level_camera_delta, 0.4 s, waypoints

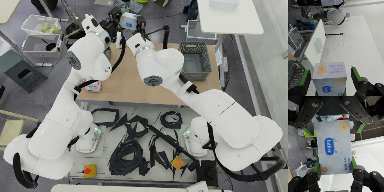R -33 513 615, -20 9 98, 17 -98 12, 55. L -98 504 633, 44 19 88, 16 -98 13, 79. Camera 1069, 0 91 42, 100 0 0

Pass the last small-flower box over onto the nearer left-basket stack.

R500500500500500500460 L499501498500500500443
